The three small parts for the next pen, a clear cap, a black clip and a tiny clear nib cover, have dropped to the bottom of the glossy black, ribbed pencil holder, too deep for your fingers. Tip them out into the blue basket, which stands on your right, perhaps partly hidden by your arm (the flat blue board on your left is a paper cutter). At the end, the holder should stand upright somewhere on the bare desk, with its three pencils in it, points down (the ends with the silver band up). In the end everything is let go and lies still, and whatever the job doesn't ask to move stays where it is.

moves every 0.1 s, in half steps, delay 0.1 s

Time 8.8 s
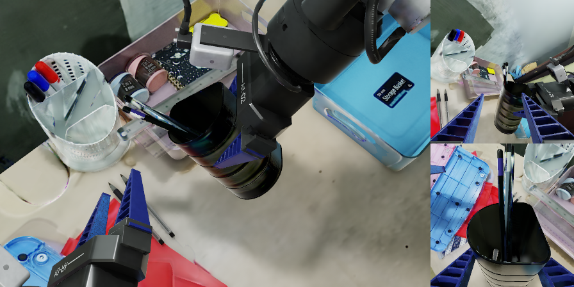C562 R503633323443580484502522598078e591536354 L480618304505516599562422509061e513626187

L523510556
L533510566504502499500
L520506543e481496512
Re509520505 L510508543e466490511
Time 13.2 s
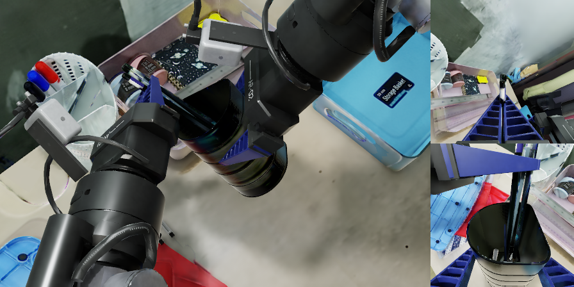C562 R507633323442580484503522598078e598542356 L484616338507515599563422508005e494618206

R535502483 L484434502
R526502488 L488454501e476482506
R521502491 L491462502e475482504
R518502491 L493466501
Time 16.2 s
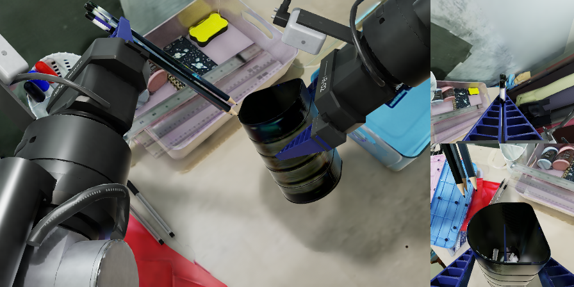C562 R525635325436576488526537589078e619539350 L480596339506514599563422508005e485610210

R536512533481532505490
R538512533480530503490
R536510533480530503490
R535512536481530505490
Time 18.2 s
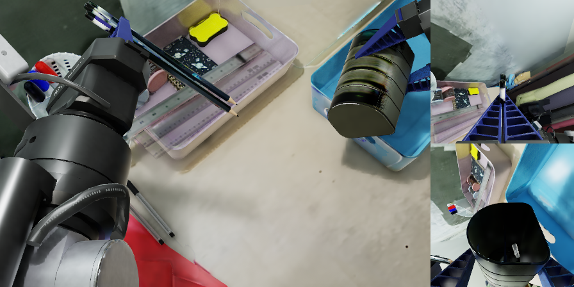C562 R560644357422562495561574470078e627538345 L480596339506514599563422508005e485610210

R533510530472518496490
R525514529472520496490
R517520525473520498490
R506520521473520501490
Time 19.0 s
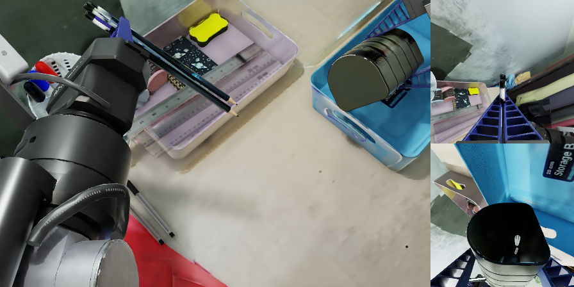C562 R564651366419559492544550425078e624551350 L480596339506514599563422508005e485610210

R509514521474520505490
R508508514486510501490
R507506512485508504490
R505506514479512506490e508534497
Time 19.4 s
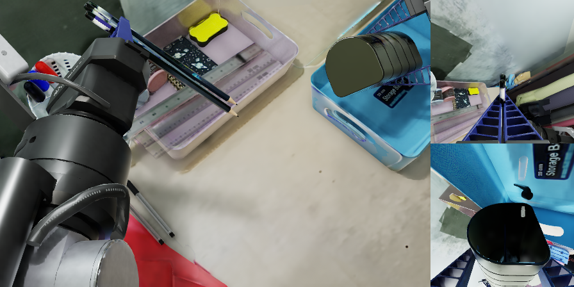C562 R565652369416554491533538414078e623558351 L480596339506514599563422508005e485610210

R508508514482512503490e509528495
R507502515486510505490
R507504512484510505490
R506504508490508503490
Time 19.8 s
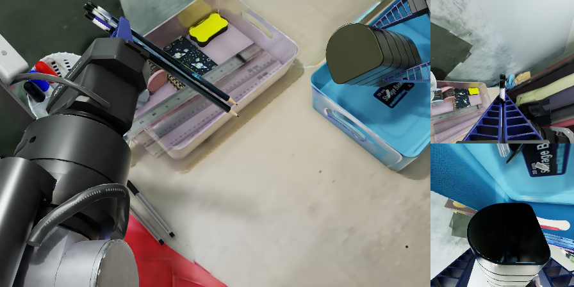C562 R566653371414550491525526407078e623563350 L480596339506514599563422508005e485610210

R506504508491506502490
R505502509485508504490
R505502506492506503490
R505502504
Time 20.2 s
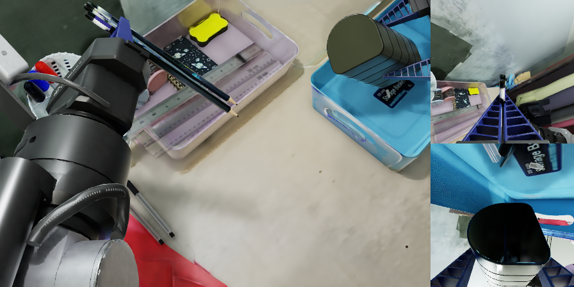C562 R567654372412547492519520404078e623567350 L480596339506514599563422508005e485610210

hold
hold
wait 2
R498500497510494497490
R495498491519488493490
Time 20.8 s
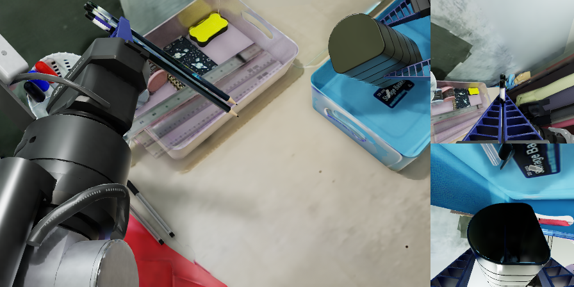C562 R567654372413548492520521404078e623566350 L480596339506514599563422508005e485610210

R489492486525484493490
R485492484529482492490
R488490481529480492490
R488486479528478494490
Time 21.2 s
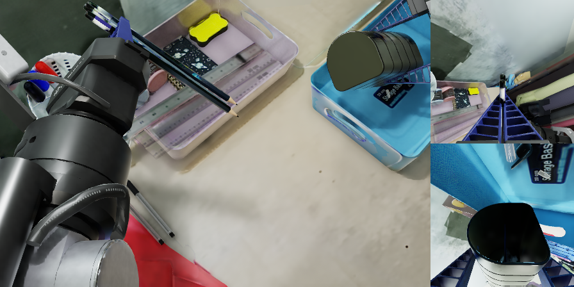C562 R566653369417556492535540416078e624558350 L480596339506514599563422508005e485610210

R491486479529478495490
R491484479529478495490
R496480478529478495490
R496474478530478500490
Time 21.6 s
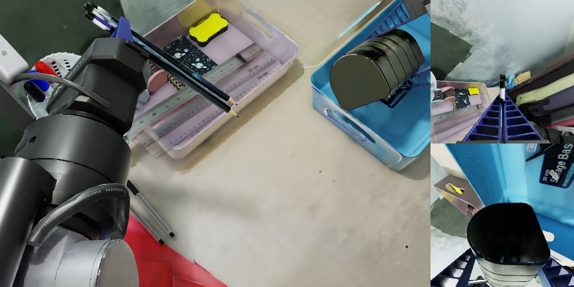C562 R566651366421561492549554431078e625550349 L480596339506514599563422508005e485610210

R496476478528478501490
R494478476527478499490
R483482475530478500490
R474484472530478502490
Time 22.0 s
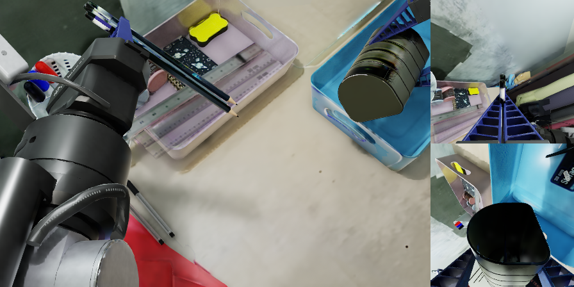C562 R565647361423564494560568458078e626542347 L480596339506514599563422508005e485610210

R467486470529480505490
R465488471531480504490
R463488468530478502490
R463486468530478502490
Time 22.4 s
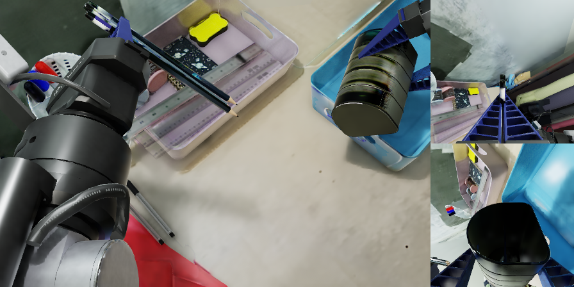C562 R559645356423564496563575481078e627538345 L480596339506514599563422508005e485610210

R463488468528478501490
R462488467527478499490
R462486467527476499490
R462486467527476499490
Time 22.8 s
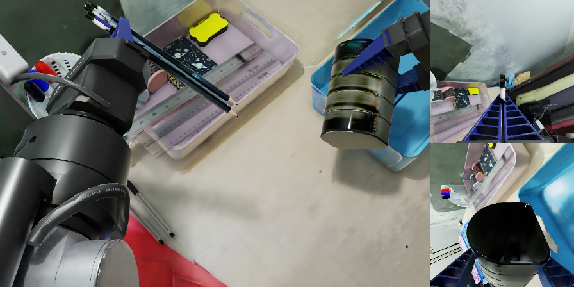C562 R551643349424565498564576512078e627534344 L480596339506514599563422508005e485610210

R462486467527476499490
R460486465526474498490
R462486467526472498490
R462484467526472498490
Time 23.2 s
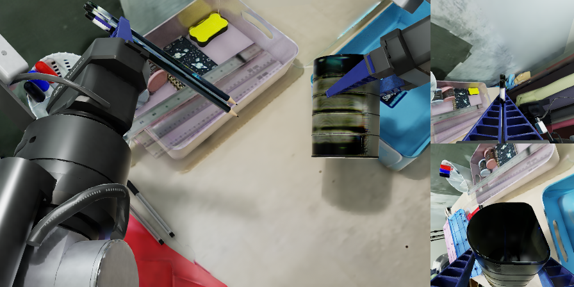C562 R544641343426567497561569540078e627533343 L480596339506514599563422508005e485610210

R462486467523472497490
R462486464523470497490
R460486465523470497490
R462486464522472496490
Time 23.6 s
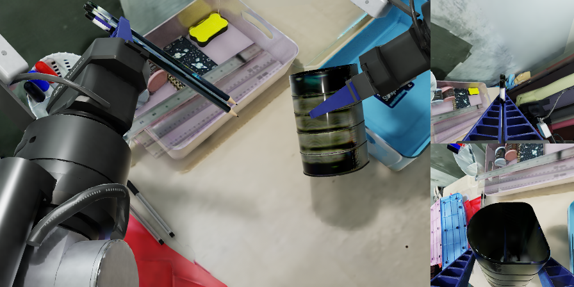C562 R537639336429570493552558563078e627535344 L480596339506514599563422508005e485610210

R462488467523470497490
R462488467524470499490
R463488465520470497490
R462486467520468497490
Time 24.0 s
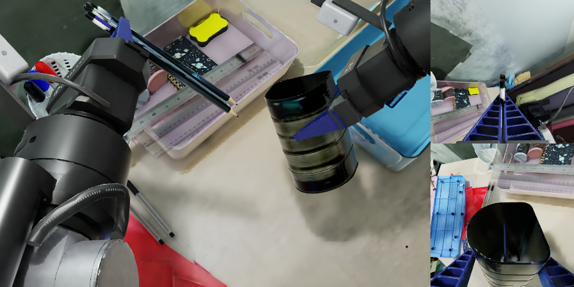C562 R530637330434574490537544582078e623538347 L480596339506514599563422508005e485610210

R462486467520466497490
R462486467520466497490
R463482468520468497490
R467482467519468498490
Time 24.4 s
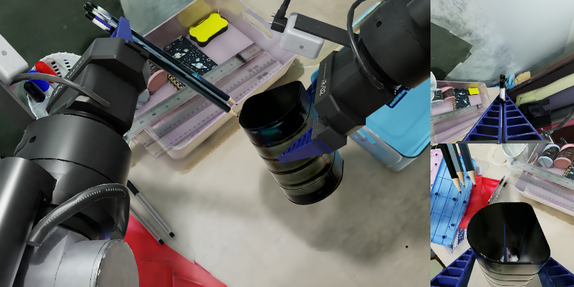C562 R524636324439578487520531593078e617541351 L480596339506514599563422508005e485610210

R474482472516472498490
R478486479513478497490
R477490493508488501490e480518510 L503518500
R475496504e486520508 L506534498
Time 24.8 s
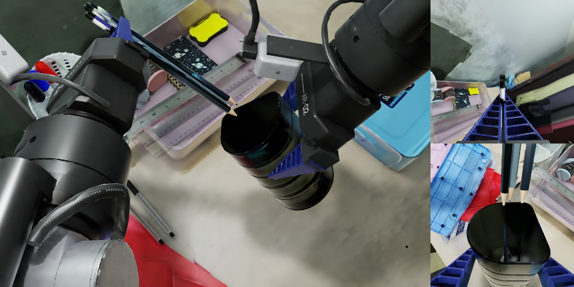C562 R518633319443581484502521598078e609544354 L480596339506514599563423507005e486611210

R469502512 L512560496
R461502512 L515570496
R473498511 L510550497
R475498510 L508546497497498500496
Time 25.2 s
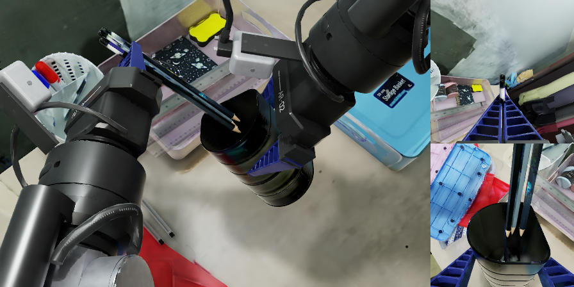C562 R512633320443581484502521598078e604547356 L482607338506514599563423508005e489614207

R472500509 L510548497
R470498510 L512556496e508508484
R476498508 L509542498e501502489
R481498507 L506536498
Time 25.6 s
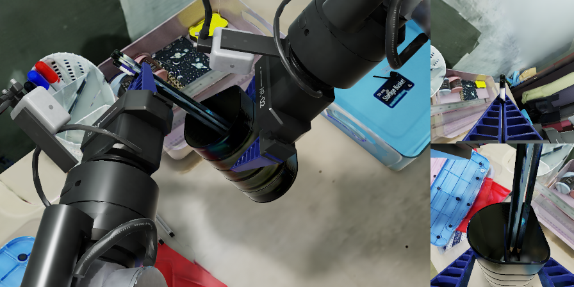C562 R507634322443581484503521598078e601549357 L483615338505514599563423508005e491616205

R484498505 L506530498
R485498507 L503526498
R488498504 L503522498
R491498505 L503518498
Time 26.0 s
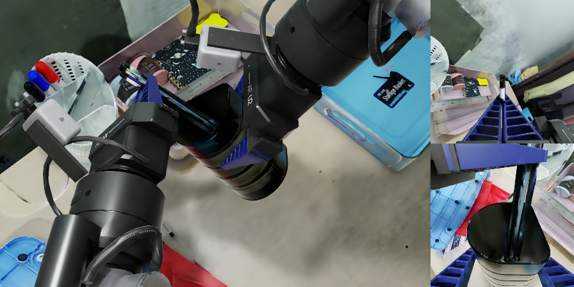C562 R505634322443581484503521598078e599550357 L484620338505514599563423508005e491617204

R491498505 L503516498
R491498505 L504516499
R491498505 L502518499
R492498503 L502516499
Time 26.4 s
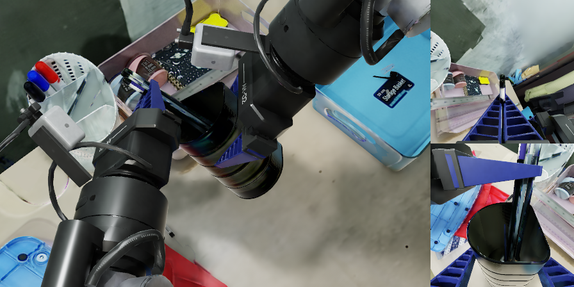C562 R503634323443581484503521598078e597550357 L485622338505514599563423508005e492617203

R494496502 L502510499
R497496500 L502506499
L502504499
L502504499
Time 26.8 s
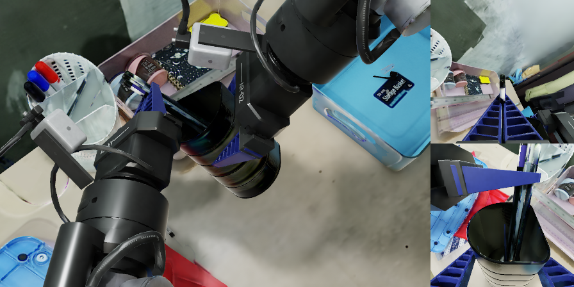C562 R503633323443581485502520598078e597551357 L485623337505515599563423509005e492617203

L502504499
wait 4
L500500500500500500540
L500500500500500500540
L500500500500500500540
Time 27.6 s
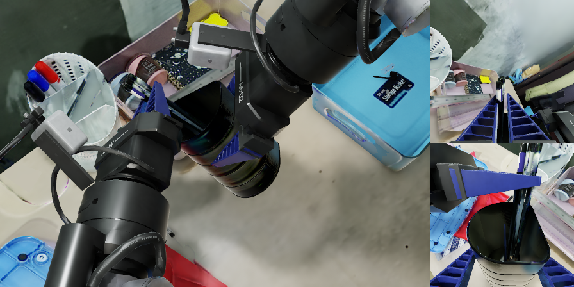C562 R503633323443581485502520598078e597550357 L485623337505515599563423509025e492617203

L500500500500500500524
L500500500500500500511
hold
hold
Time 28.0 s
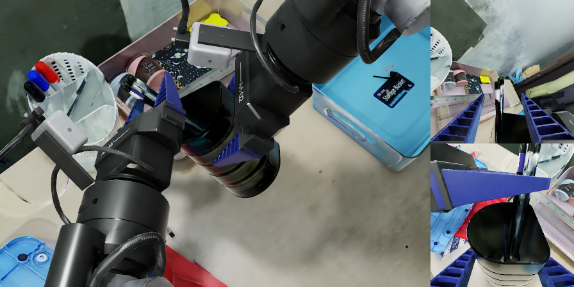C562 R503633323443581485502520598078e597550357 L485623337505515599563423509059e492617203

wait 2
L500498490
L498498478
L497494460
L496490445
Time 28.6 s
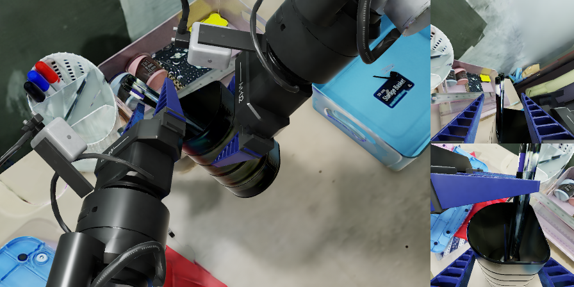C562 R503633323443581485502520598078e597551357 L485623334505515599563423509059e492617200

R503508500501498507490 L496486442
R506514498503498513490 L496484442
R519532493503498518490 L496482450
R523538487505496526490 L497480457
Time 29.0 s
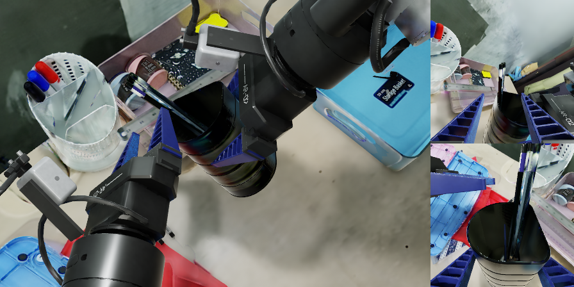C562 R502635323434574486499517598078e602553357 L484621321505515599563423509059e492616188

R529542485505496526490 L498476461
R528540484505496526490 L498474461
R528542484505496529490 L496470462
R528544484505496529490 L497470464
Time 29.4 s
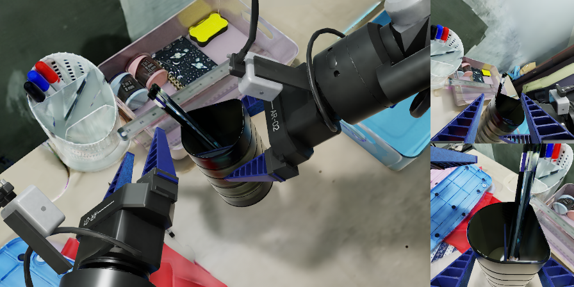C562 R506642321420559487492511599078e613564354 L484616313505515599563423509059e492614180

R527546489505498529490e579594454 L497470464
R528546494505498529490e590604433 L497470464
R522532503503502513490 L497480480
R518530507503504510490 L498484484
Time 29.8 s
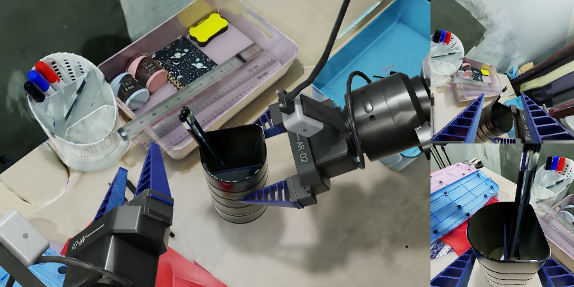C562 R510649319411543487488505599078e627581344 L484611307505515599563423508059e491611174

R509526498505498516490 L498484481
R518536501501502512490 L498482481
R512524506503502510490 L499486486e507500489
R509522505 L499490488e507500492
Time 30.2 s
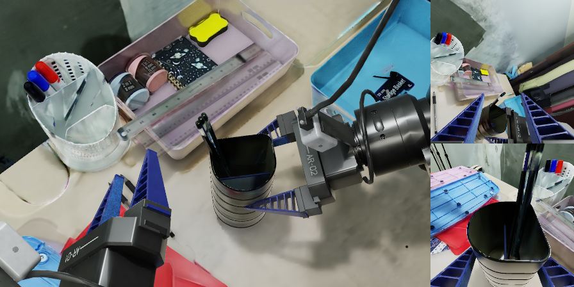C562 R511653317407534486486501599078e634592333 L484608304505515599563423509059e491610171

R505520506 L498492491
R502516503 L498492491
R503516500 L498490491
R503516500 L498490491
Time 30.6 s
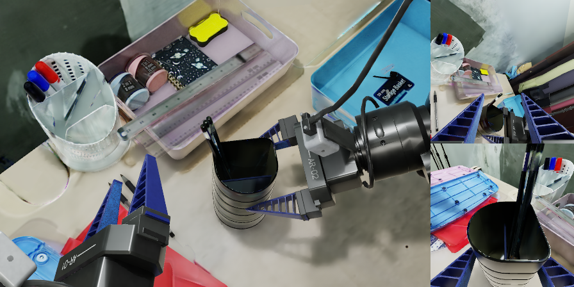C562 R512656318406532487487500599078e636596327 L483606302505515599563423509059e492610169

R503516500 L498492491
R503512500 L498496494
R503506500
R503504500
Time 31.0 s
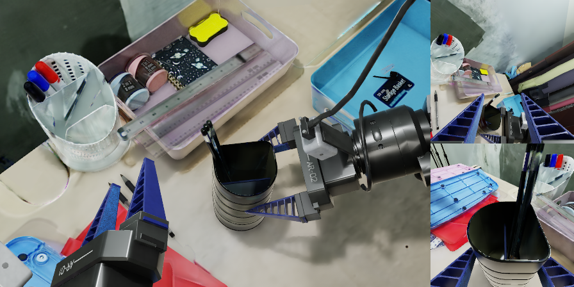C562 R512658318406533487487501599078e636598326 L483606300505515599563423509059e491609168

R503504500
R503504500
R504504499
hold
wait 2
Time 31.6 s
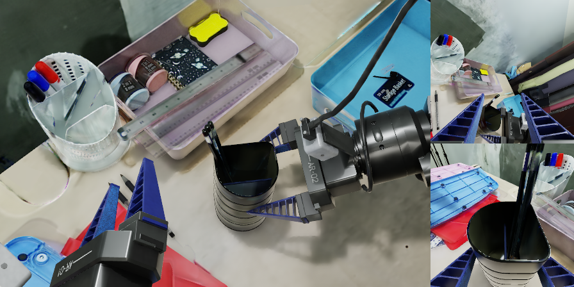C562 R512658318406533487487500599078e636598326 L483606300505515599563423509059e491609168

hold
R500500500500500500526
R500500500500500500526
R500500500500500500521
hold
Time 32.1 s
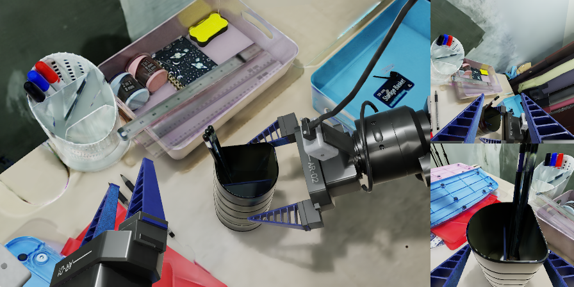C562 R512658318406533487487500599102e636598325 L483605300505515599563423509059e491609168

hold
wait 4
R525490503
R550482506
R563478509
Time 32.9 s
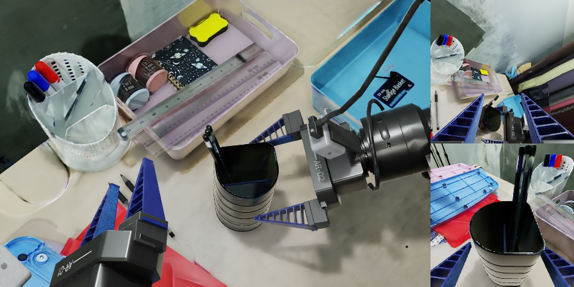C562 R517656318406533487486500599103e640595322 L483605300505515599563423509059e491609168

R564474511
R555478508
R553462510
R557440509
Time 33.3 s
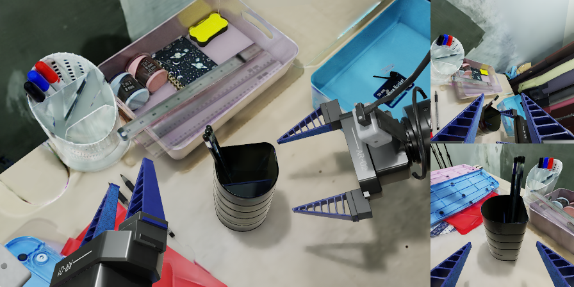C562 R528652320406533487486500599103e649589315 L483605300505515599563423509059e491609168

R540438507
R522444503
R509466498
R503490498
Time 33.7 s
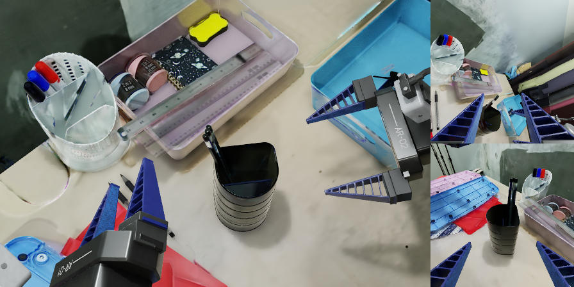C562 R536640321406533487487500599103e655578312 L483605300505515599563423509059e491609168

hold
hold
hold
hold
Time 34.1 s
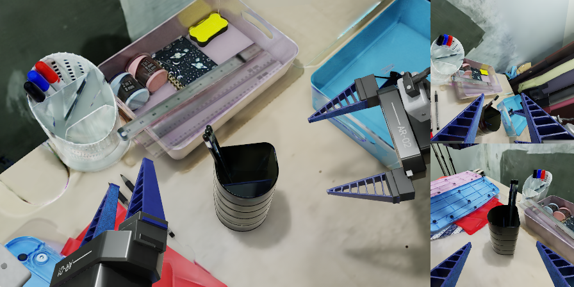C562 R536640321406533487486500599103e655578311 L483605300505515599563423509059e491609168

hold
hold
hold
hold
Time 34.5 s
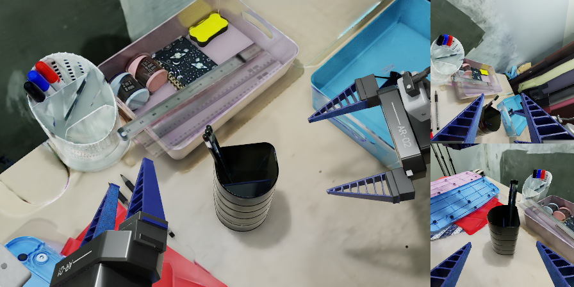C562 R536640321406533487487500599103e655578311 L483605300505515599563423509059e491609168

hold
hold
hold
hold
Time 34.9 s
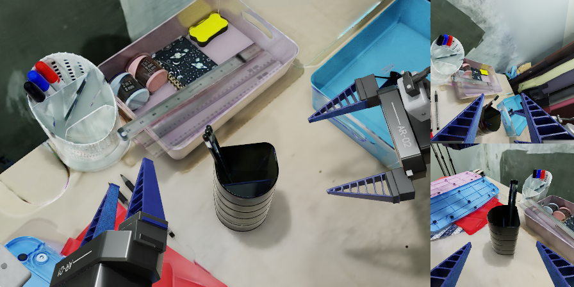C562 R536640321406533487487500599103e655578311 L483605300505515599563423509059e491609168

done
